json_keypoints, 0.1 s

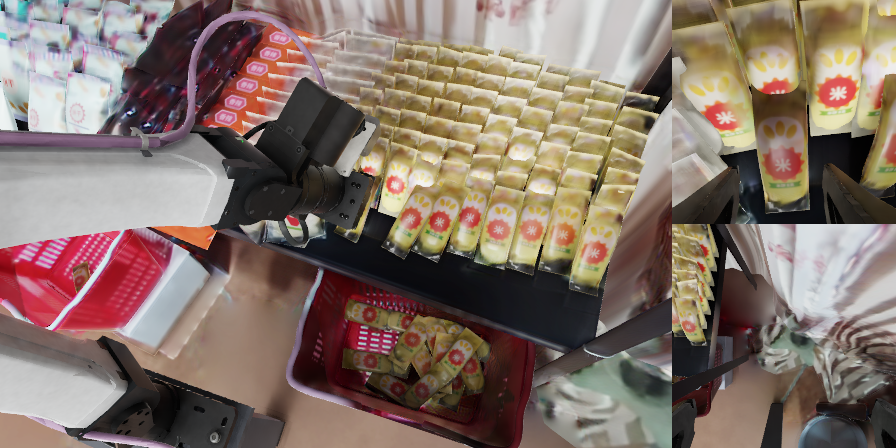R 270 -350 774, 45 1 -89, 1 -100 -1, 90. L 333 163 529, 51 -11 -85, -22 -98 0, 43. Camera 62 17 1022, 39 27 -88, 30 -94 -15
{"right": {"points": [216.4, -351.5, 881.1, 269.6, -295.0, 774.4, 271.0, -404.6, 773.4]}, "left": {"points": [271.0, 176.2, 631.1, 325.6, 132.1, 528.9, 339.5, 193.3, 529.2]}}

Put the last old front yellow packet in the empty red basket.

{"right": {"points": [216.4, -351.5, 881.2, 269.5, -294.9, 774.5, 270.9, -404.5, 773.5]}, "left": {"points": [274.9, 174.8, 629.3, 328.6, 131.3, 526.2, 341.8, 193.4, 526.4]}}
